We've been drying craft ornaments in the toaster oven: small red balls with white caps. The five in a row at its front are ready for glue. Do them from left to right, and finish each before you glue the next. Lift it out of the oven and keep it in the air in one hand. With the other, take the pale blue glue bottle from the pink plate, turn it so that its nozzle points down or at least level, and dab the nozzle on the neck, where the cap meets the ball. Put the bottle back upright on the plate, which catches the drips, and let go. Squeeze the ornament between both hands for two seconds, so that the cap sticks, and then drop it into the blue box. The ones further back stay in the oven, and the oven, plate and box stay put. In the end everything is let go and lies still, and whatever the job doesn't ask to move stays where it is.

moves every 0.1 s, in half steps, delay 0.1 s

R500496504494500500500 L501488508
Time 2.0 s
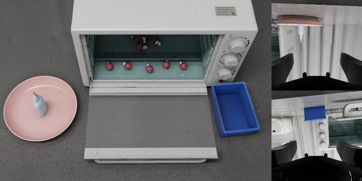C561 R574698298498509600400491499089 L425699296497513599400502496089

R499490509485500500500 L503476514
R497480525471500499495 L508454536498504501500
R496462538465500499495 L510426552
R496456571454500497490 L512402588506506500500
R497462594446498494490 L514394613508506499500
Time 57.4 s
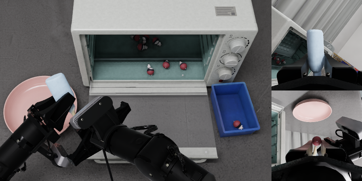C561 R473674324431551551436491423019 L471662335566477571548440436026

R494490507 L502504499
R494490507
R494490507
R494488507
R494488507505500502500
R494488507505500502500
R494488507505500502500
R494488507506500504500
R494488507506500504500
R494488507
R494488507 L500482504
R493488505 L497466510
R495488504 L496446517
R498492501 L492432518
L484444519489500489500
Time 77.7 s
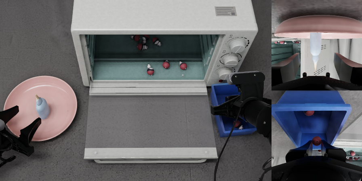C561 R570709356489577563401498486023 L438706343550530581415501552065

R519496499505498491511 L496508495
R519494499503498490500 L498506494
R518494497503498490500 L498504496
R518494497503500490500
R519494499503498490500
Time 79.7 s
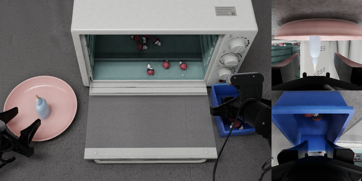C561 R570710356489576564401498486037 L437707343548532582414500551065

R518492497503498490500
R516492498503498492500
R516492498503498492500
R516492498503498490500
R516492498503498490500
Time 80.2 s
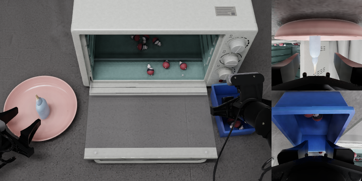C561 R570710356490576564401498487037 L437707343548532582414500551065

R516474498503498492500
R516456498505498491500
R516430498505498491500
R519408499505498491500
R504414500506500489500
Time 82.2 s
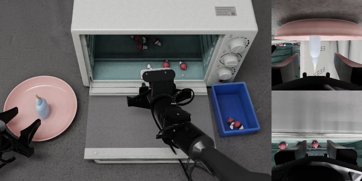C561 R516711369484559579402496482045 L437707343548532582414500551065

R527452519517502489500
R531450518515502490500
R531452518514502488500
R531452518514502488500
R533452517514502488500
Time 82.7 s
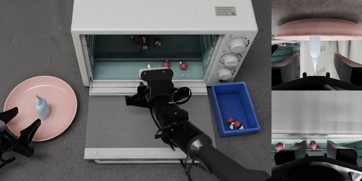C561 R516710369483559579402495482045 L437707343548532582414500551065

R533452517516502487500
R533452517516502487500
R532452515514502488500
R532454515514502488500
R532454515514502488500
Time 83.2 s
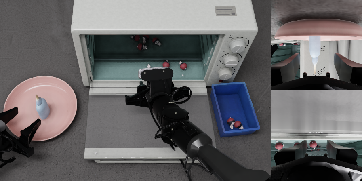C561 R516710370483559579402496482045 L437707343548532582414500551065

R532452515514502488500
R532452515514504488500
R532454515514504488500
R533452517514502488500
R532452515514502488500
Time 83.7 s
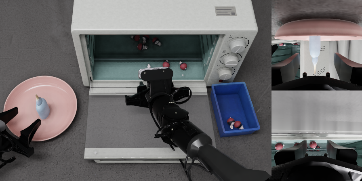C561 R516710369483559579402495482045 L437707343548532582414500551065

R533452517516502487500
R533452517516504487500
R532452515515504490500
R532454515514502488500
R532454515514502488500
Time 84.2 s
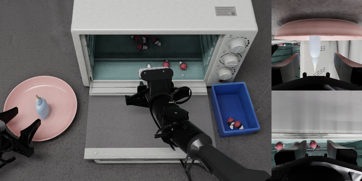C561 R516710370483559579402495482045 L437707343548532582414500551065

R532454515514502488500
R532454515514502488500
R532454515514502488500
R532454515514502488500
R532454515514504488500
R532454515514504488500
R529456514514502488500
R527456513513502490500
R527456513513502490500
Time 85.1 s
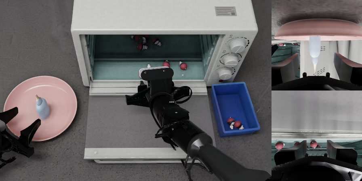C561 R516710370483558579402496481045 L437707343548532582414500551065

R526458511513504490500
R526458511513504490500
R525458509513502490500
R523458510511502491500
R523460510511502491500
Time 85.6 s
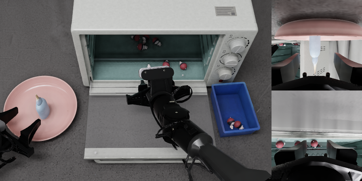C561 R516710370483558580402497481045 L437707343548532582414500551065

R525460509511504491500
R525460509511504491500
R525460509512504493500
R523458510512504493500
R523460510512504493500
R523460510511504491500
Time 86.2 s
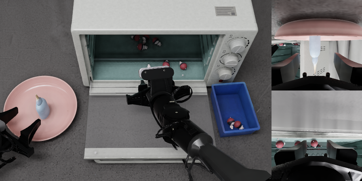C561 R516710370483558580402497481045 L437707343548532582414500551065

R523460508511502491500
R523460510511502491500
R524458522514504492500 L512502514503502501500
R525456535514504492500 L522504528504504500500
R524458548516506491500 L532506547504504500500
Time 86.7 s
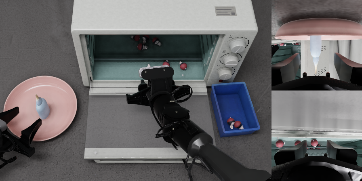C561 R516709371483557580402497481045 L439707343549531581414499552065

R523466556513506490500 L533508560504504498500
R520474548513504490500 L530508557
R521474541511504491500 L523508547
R522472532511504491500 L516504534
R520468528511502491500 L513502527504500500500
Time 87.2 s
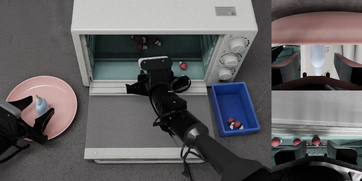C561 R516710379484555582402498483045 L445709352551530581416499554065

R522478517507502491500 L508498519504500500495
R525490509504504490500 L503496514504500500495
R526492505504504490495 L501492508503500501490
R528488504504504490495 L500492506503502501490
R528488504504504490490 L502492506503502501490
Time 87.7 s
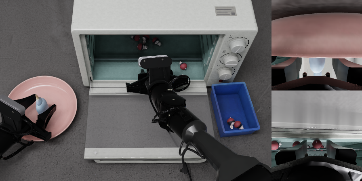C561 R516712380485556581401498483042 L446710354550530581415499553055

R528486504506502489490 L502492506504502500490
R528486504506504489490 L502492506503502501490
R528486504506504489490 L502492506503502501490
R528488504504504490490 L502492506502502499490
R528488504505502487490 L502492506504502498490
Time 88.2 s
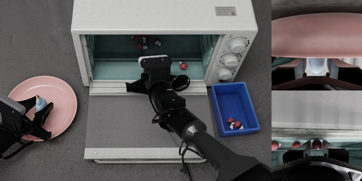C561 R516712381485556582401497484024 L446710355550530581415499553037

R528486504505502487490 L502492506504502498490
R528486504505502487491 L504492505502502499490
R529488503505502487495 L504490505504502498490
R529488503505504487495 L502490506504502498490
R529488503504504488495 L503490503504502498495
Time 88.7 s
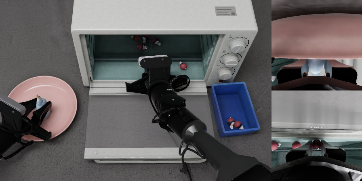C561 R516712381485556581401497483019 L446710355550530581415499553026

R529486503504504488505 L503490503504502498495
R528488504505502487500 L502490506504502498495
R528488504506504489500 L502490506504502498505
R528488504506504489500 L503490503
R529488503504504488500 L503490503
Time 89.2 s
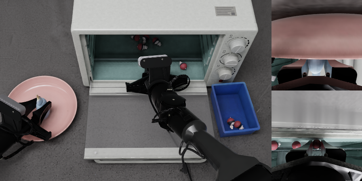C561 R516712381485556582401497484019 L446710355550530581415499553026

R529488501505502487500 L504490505
R529486501505502487500 L504490505
R529488501504504490500 L503490503
R529488501504504488500 L503490503
R529488501504504490500 L503490503
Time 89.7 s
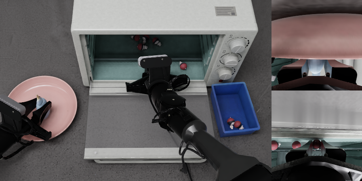C561 R516712381485556582401497483019 L446710355550530581415499553026

R529486501504504490500 L502490506
R529488501504504490500 L502490506
R529488503505504487500 L503490503
R529488501504504490500 L503492503
R529488501504504488527 L503490503
R529488501505504487527 L503490503
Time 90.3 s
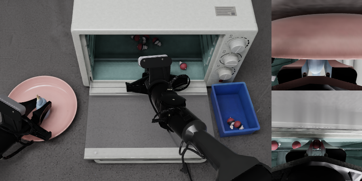C561 R516712381485556581401497483024 L446710355550530581415499553026

R527486502505504487516 L502490504
R527486502504504490500 L502490504
R527486502504502490500 L503492503
R525486503504502490500 L503490503
R527486502504504490500 L503490503
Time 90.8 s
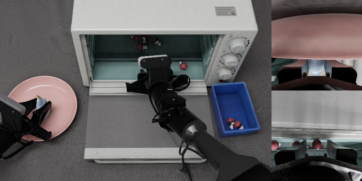C561 R516712381485556581401498483044 L446710355550530581415499553026

R527480491504504490500 L502492504
R528474478505502491500 L502492504
R527464455505502491500 L503490503
R522454437506500493500 L503490503
R519452440506500493500 L503492503
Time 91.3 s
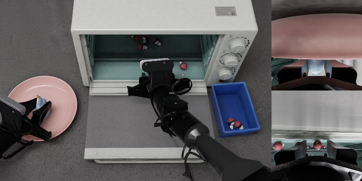C561 R517712376484558580402497483044 L446710355550530581415499553026

R519450451509500494500 L503492503
R522456474509502494500 L503490503
R523466488508504493500 L503490503
R523470499509504490500 L503492503
R524474501509504490500 L503492503
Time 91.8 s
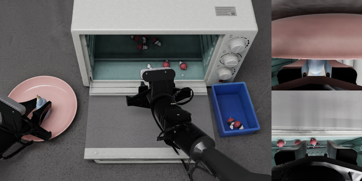C561 R516708368482558580402495482044 L446710355550530581415499553026

R522474502509502490500 L502490504
R522474502509502490500 L503490503
R522472502509502490500 L502490504
R522472502509502490500 L503492503
R522472502509502490500 L503492503
R522472502509502490500 L502490504
R522472502509502490500 L503492503
R520478502507502491500 L503492503
R519484503507500491500 L503490503
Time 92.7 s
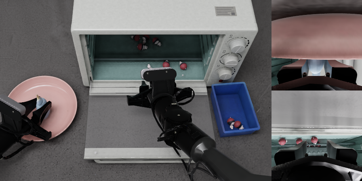C561 R517707368483557580402495482044 L446710355550530581415499553026

R517484504507500491500 L502490504
R517484504505502491500 L502490504
R517482504506502493500 L503490503
R517482504506502493500 L502490504
R517482504506502493500 L502492504
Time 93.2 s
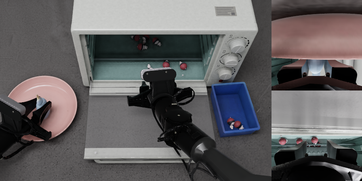C561 R517707368483557580402496482044 L446710355550530581415499553026

R517482504506502493500 L503492503
R517482504506502493500 L503490503
R517482504506502493500 L502490504
R517482504506502493500 L503492503
R514486503506502493500 L503492503
R510492503505500496500 L503490503
R507496501 L503490503
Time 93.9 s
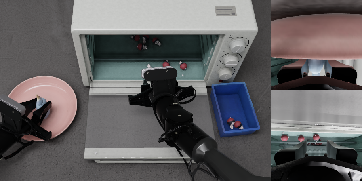C561 R518705368484556582402499482044 L446710355550530581415499553026

R504500500 L502492504
L502490504
L503490503
L503490503
L502492504
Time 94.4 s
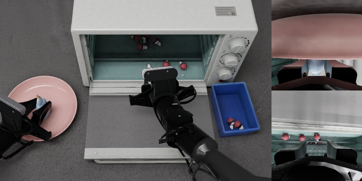C561 R519705368485555582402500482044 L446710355550530581415499553026

L503492503
L503490503
L503490503
L502490504
R498506516 L502490504
R493514531 L503492503
R488522550 L503492503
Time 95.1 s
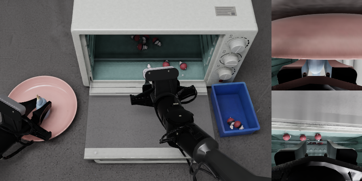C561 R520705370486555582401500483044 L446710355550530581415499553026

R481526560499500503500 L503490503
R481522555 L503490503
R484516545 L503490503
R488508533 L502490504
R489504526 L503492503
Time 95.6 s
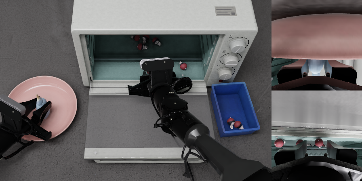C561 R518711379486556582401500484044 L446710355550530581415499553026

R489500515 L503492503
R490500508 L502492504
R493502503501498502495 L502492504
R493502503499498503495 L503492503
R494504502498498501490 L502492504
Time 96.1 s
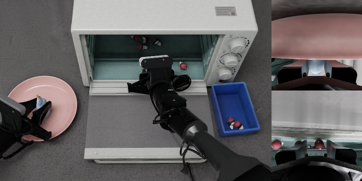C561 R518712381486556582401499484042 L446710355550530581415499553026

R494502502500498500490 L502492504
R497502503500500500490 L502492504
R497502503499500503490 L502492504
R497502503498500501490 L502492504
R496502502499500503490 L502492504
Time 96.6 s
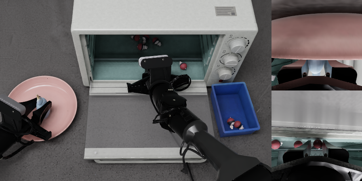C561 R517712381486556582401499483021 L446710355550529581415499553026

R497502503500500500490 L501494502
R497504503501500502491
R497504503500500500495
R496504502500500500495
R496504502500500500495
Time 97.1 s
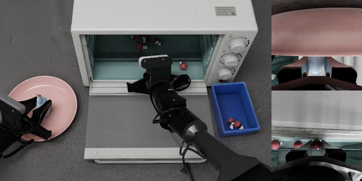C561 R517712381486556582401499483019 L446710355551529581415499553026

R498504501498500501505
hold
R498504501
R498502501
R498504501
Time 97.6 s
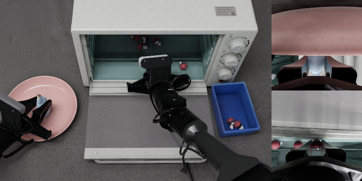C561 R517712381486556582401499483019 L446709355551528581415499553026

R498504501
R498504501
R498504501
R496504502
R498504501
hold
R496502502
R496504502
R498504501
R498490490
R499476481501500502500
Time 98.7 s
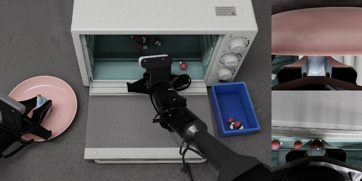C561 R517712381486556582401499483019 L446709355551529581415498553026

R504464451 L500482500
R505452422 L500464500
R480450394495494498500 L499432498
R455452380488488492500 L497410499
R432462385478480489500 L507416495515506522500
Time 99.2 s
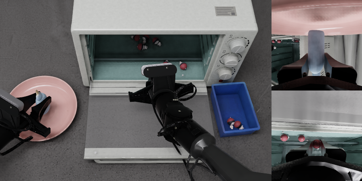C561 R517703366485558580402500482019 L447700355552527581416498555026

R415472392470474491500 L514432492529512540500
R407476404464462495500 L528452489550520564500
R400470409460454503500 L536460488562524578500
R396468409460442512500 L540464488572526587500
R391468406459434521500 L543464489576526586500
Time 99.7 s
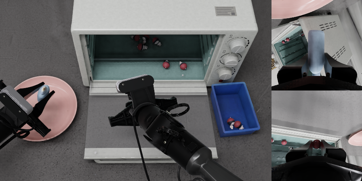C561 R504699346476576560407499464019 L453689353557522579435455561026

R391466408463426530500 L545462488579524582500
R395464413466422540500 L549458487582524579500
R405472426472430544500 L551452488583522576500
R412474437476438547500 L553450487584520574500
R427476454482456542500 L556446488587518570500
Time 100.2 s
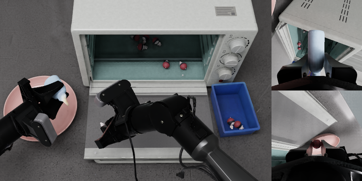C561 R488694327443580518437471428019 L464682350566514574491404526026

R439476467487468538500 L558444489587518566500
R454478482490484528500 L557444487586516562500
R464482491491494521500 L557444487584514558500
R471486497492498516500 L547454487576510549500
R473486498493500516500 L539460489566506540500
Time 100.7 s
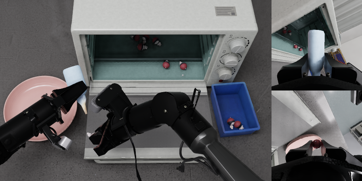C561 R482692322432573503455461420019 L479672346576503565539418458026

R473486498493500516500 L521480489545502525500
R473484498492502516500 L511496489529498514500
R474486500491502515500 L498514484512496504500
R474486500491502515500 L490530480
R474486500491502515500 L488522487498494496500
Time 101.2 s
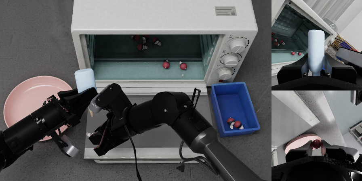C561 R482692322432573503455461420019 L482671342579500561547437439026

R473486498491502515500 L490510497496494495500
R475486497491502515500 L491500504496494495500
R475486497491502515500 L491498506495494493500
R473486498491502515500 L491500506495494493500
R473486498491502515500 L491500506495494493500
R473486498493502514500 L491500506496494495500
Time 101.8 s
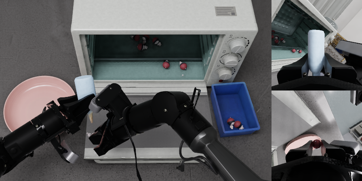C561 R482692322432573502455461420019 L482673340579499561547437438026

R474486500491502515500 L491500506496494495500
R473486498491502515500 L491500506496494495500
R475486497491502515500 L491500506496494495500
R475486497493504514500 L491500506496494495500
R475486497491504515500 L491500506496494495500
R475486497491502515500 L493500505496496495500
R473486498493502514500 L495502504
R475486497493502514500 L497504503
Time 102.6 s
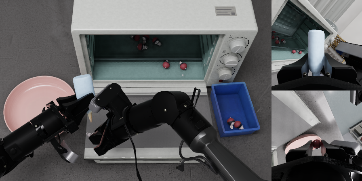C561 R482692322432573502455461420019 L482673340578498562547436439026

R475486497493502516500 L499504503
R473486498493502514500 L499504503
R475486497493502514500 L499504503
R475486497491504515500 L499504503
R473486498491504515500
R473486498491502515500
R475486497493502514500
R475486497493502516500
R475486497493502514500
R476486499493502514500
R475486497491504515500
R475486497491504515500
R473486498493502514500
